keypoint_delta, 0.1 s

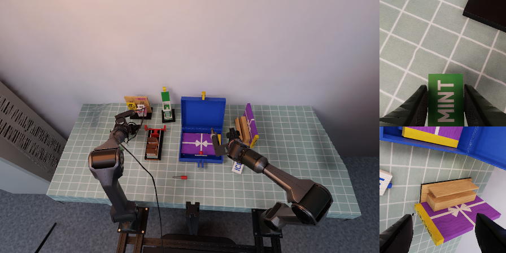R 181 862 417, 15 82 55, -23 -51 83, 57. L -352 992 554, -19 87 45, 93 1 38, 32. Camera 1053, -2 86 50, 100 2 0

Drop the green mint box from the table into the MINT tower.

R500500500501502496499497504 L500492501496498502505499506
